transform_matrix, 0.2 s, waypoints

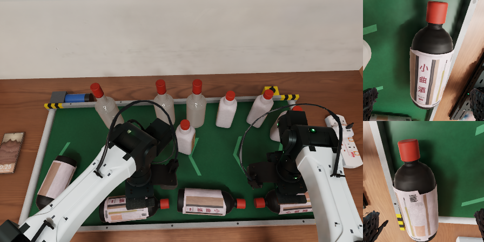R 238 -296 169, -11 -10 -99, 99 1 -11, 94. L 230 91 178, -14 12 -98, -98 -15 12, 94. Camera 78 -37 843, 48 1 -88, -1 -100 -2
right matrix: -0.016 0.994 -0.112 0.238 0.995 0.005 -0.099 -0.296 -0.097 -0.113 -0.989 0.169; gripper: 0.094
left matrix: 0.131 -0.981 -0.140 0.230 -0.981 -0.148 0.122 0.091 -0.140 0.122 -0.983 0.178; gripper: 0.094

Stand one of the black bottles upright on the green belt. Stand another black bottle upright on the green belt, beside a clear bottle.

right matrix: -0.082 0.988 -0.130 0.230 0.973 0.051 -0.227 -0.313 -0.218 -0.145 -0.965 0.171; gripper: 0.095
left matrix: 0.050 -0.984 -0.172 0.226 -0.979 -0.082 0.185 0.095 -0.196 0.159 -0.968 0.166; gripper: 0.095
